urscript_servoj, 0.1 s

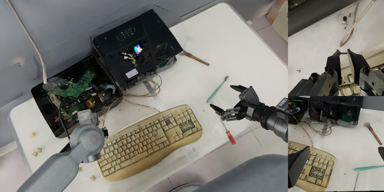R joints -116 78 74 135 19 -29 -42, 297 -325 250, 79 22 -58, 28 -96 1, 100. L joints 20 -49 48 -105 -109 33 -64, 415 103 51, 27 -5 -96, -24 -97 -1, 12. Camera 118 47 1052, 33 -16 -93, -44 -90 0
servoj([-2.0192, 1.3630, 1.2890, 2.3598, 0.3255, -0.5111, -0.7318]) # right
rq_move(0) # right
servoj([0.3541, -0.8579, 0.8311, -1.8361, -1.9042, 0.5845, -1.1176]) # left
rq_move(225) # left

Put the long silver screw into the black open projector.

servoj([0.2325, -0.9129, 0.8187, -1.8566, -2.0560, 0.5915, -1.2732]) # left
rq_move(241) # left
